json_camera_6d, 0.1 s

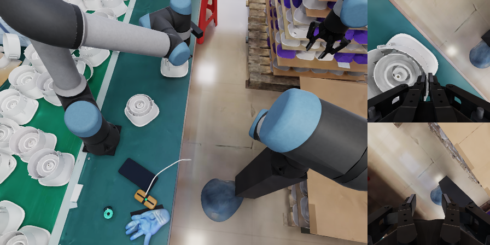R 475 -258 785, -2 44 90, 66 68 -32, 42. L -10 -290 1020, 0 42 91, 62 71 -33, 4. Camera 1205, 0 -42 -91
{"right": {"position": [0.475, -0.258, 0.785], "rotation": [0.753, -0.586, 0.298, 0.658, 0.683, -0.319], "gripper": 0.042}, "left": {"position": [-0.010, -0.290, 1.020], "rotation": [0.787, -0.559, 0.261, 0.617, 0.714, -0.331], "gripper": 0.004}}

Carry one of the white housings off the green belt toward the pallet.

{"right": {"position": [0.475, -0.258, 0.786], "rotation": [0.753, -0.586, 0.298, 0.658, 0.683, -0.319], "gripper": 0.039}, "left": {"position": [-0.010, -0.289, 1.024], "rotation": [0.787, -0.558, 0.264, 0.617, 0.714, -0.331], "gripper": 0.000}}
